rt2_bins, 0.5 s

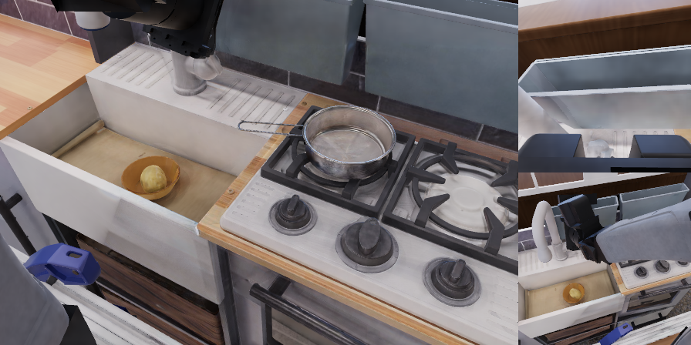R 410 160 75, 85 13 -51, 5 -98 -17, 9. Camera 11 -155 351, 61 37 -70, 50 -87 -3

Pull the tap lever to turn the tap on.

0 122 128 120 129 127 129 255
